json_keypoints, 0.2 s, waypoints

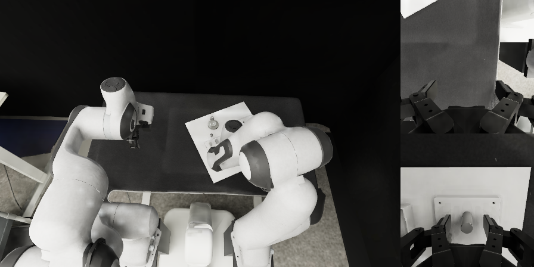R 358 -138 46, 0 0 -100, -42 91 0, 49. L 329 243 318, 1 0 -100, -100 0 -1, 85. Camera -122 -15 1177, 48 1 -88, 3 -100 1
{"right": {"points": [358.2, -138.3, 165.5, 372.5, -169.4, 45.5, 343.3, -107.0, 45.6]}, "left": {"points": [327.4, 242.9, 438.0, 276.5, 242.8, 317.3, 381.4, 242.5, 318.6]}}

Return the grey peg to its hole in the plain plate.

{"right": {"points": [357.7, -138.8, 167.8, 363.6, -151.6, 47.8, 351.4, -125.6, 47.9]}}
